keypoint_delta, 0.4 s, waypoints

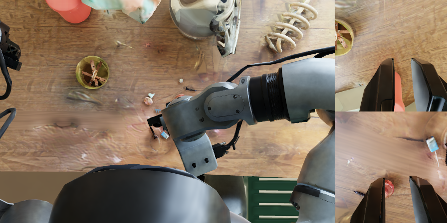R 18 651 12, -1 100 -1, -94 -1 -33, 18. L -249 563 115, 0 100 -1, -93 0 36, 14. Camera 705, -1 100 4, 100 1 0

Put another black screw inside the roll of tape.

R446512477496500502506500500 L500500500496500501504500498
